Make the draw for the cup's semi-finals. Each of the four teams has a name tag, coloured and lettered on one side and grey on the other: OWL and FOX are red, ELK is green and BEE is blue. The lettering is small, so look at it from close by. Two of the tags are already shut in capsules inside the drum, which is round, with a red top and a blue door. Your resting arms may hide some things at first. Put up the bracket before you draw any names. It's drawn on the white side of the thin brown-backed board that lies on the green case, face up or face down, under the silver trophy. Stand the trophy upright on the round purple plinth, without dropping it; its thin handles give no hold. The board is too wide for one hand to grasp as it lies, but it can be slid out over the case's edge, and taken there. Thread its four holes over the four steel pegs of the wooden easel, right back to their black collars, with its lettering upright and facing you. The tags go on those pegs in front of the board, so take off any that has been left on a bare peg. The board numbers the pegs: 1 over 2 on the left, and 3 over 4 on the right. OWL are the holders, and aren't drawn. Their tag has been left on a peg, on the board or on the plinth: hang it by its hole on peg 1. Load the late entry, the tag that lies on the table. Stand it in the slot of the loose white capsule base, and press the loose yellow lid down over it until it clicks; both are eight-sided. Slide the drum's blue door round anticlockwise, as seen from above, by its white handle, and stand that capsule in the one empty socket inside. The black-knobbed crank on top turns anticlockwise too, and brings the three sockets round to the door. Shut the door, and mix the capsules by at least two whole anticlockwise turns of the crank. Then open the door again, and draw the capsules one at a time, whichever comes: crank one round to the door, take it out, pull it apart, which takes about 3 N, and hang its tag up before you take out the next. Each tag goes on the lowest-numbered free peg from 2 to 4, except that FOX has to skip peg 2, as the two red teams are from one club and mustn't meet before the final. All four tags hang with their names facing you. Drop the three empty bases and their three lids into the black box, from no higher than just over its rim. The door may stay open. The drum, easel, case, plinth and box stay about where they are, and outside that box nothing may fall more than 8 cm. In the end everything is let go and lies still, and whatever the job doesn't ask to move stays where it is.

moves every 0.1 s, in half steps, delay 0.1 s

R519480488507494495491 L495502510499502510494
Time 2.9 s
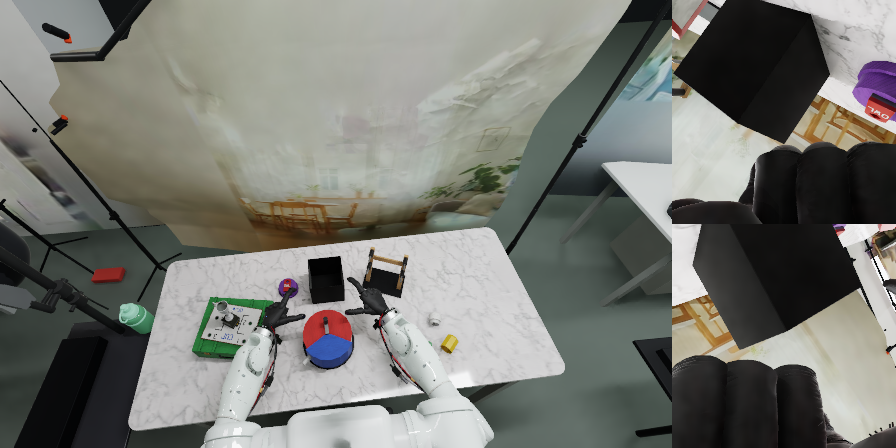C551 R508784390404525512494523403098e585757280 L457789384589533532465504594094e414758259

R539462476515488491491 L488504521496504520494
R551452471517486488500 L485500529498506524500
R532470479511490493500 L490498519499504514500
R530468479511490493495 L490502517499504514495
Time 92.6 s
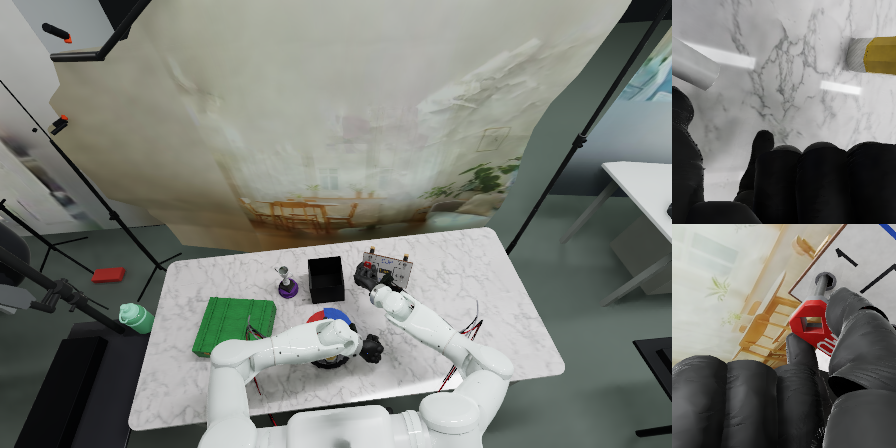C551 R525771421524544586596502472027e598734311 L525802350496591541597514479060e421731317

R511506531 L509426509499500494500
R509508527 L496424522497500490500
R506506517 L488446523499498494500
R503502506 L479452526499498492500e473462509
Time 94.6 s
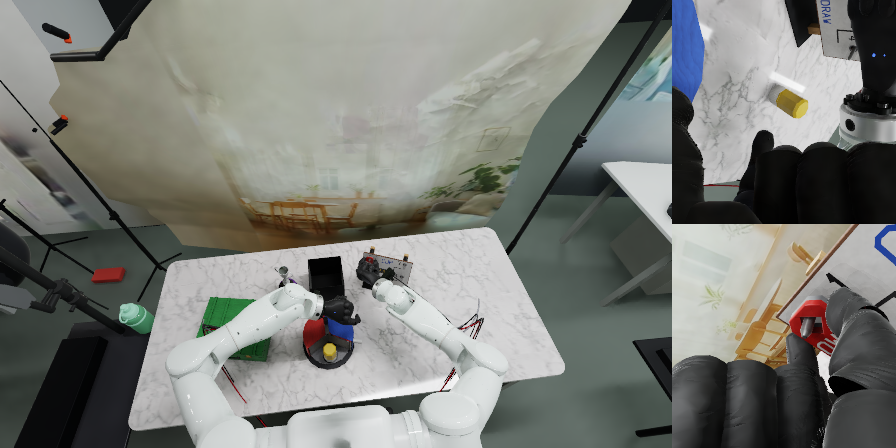C551 R527773426524544586596502472027e596734313 L504770371517595528598482500060e400717312

L485504510498496496500
L487504509498496496500
L491502507
L496500504
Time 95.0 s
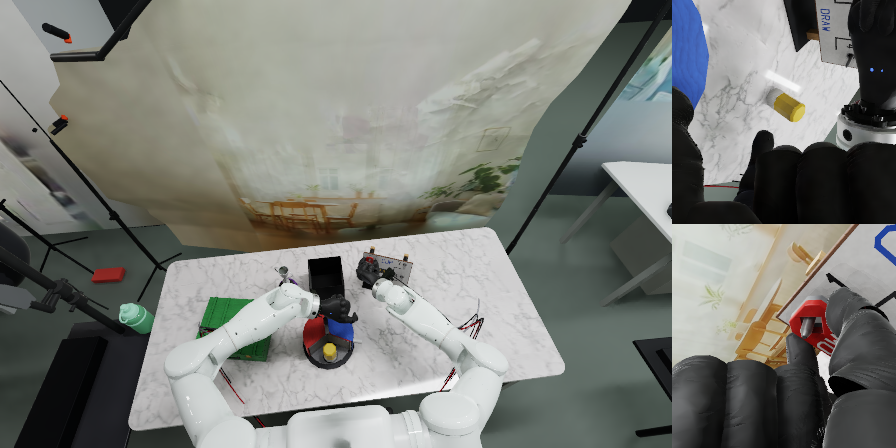C551 R527773426524544586596502472027e596734313 L502771372518594527598480502060e400718311

hold
hold
hold
R500500500500500502521 L498518502
R500500500500500502521 L498536504
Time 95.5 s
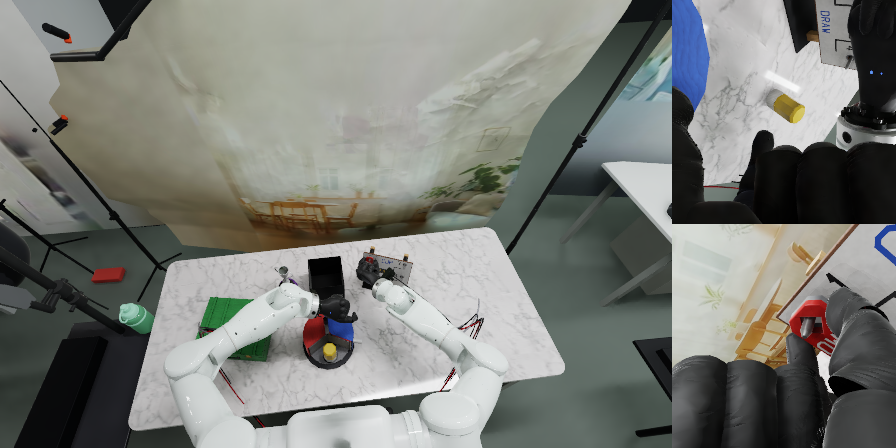C551 R527773426524544586596502472027e596734313 L501771373519594527598480502060e400718311

R500502500500500500513 L496546502
L496544498
L484528502
L473514505
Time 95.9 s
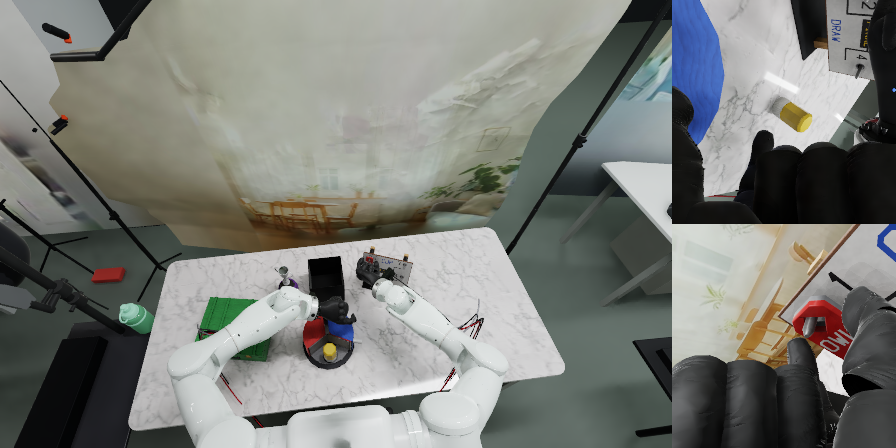C551 R527772426524544586596503472040e596734313 L500778373519594527598480503060e400720310

L457504510
L447502507
L445502492
L454502479
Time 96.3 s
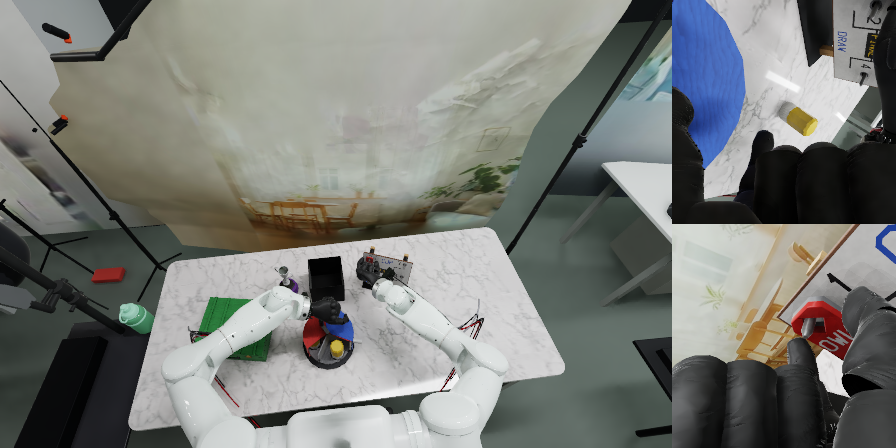C551 R527773426524544586596503472040e596734313 L491779374519594527598479503061e397719307

L474502479
L487504474
L491502471
L491504471
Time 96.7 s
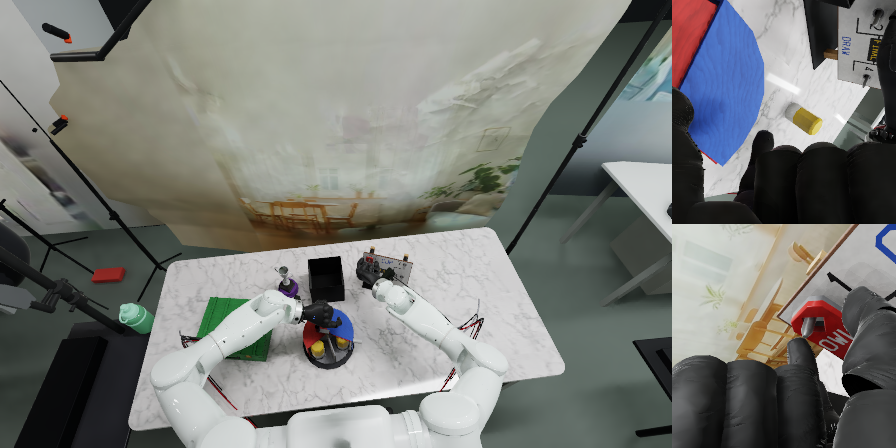C551 R527773426524544586596503472040e596734313 L487779370519594527598480503061e392717303

L493504475
L498504484
L500504484
L502502484
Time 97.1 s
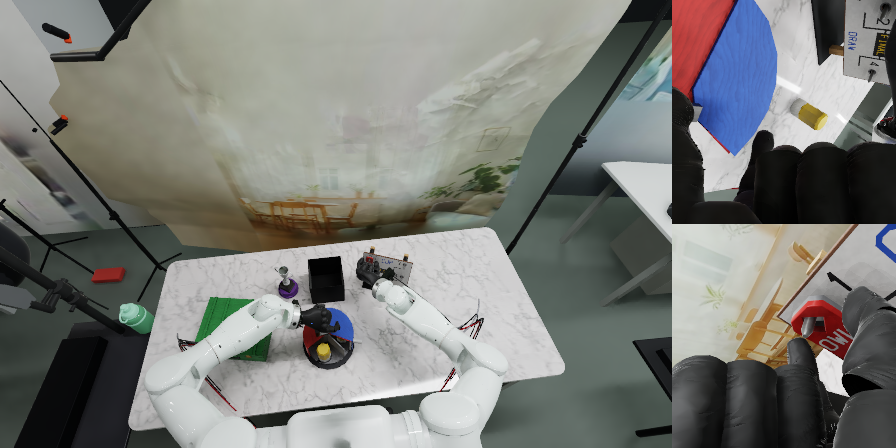C551 R527773426524544586596503472040e596734313 L486779367519594528598480503061e391717301

L502502480
L504502480
L504502484
L503502486
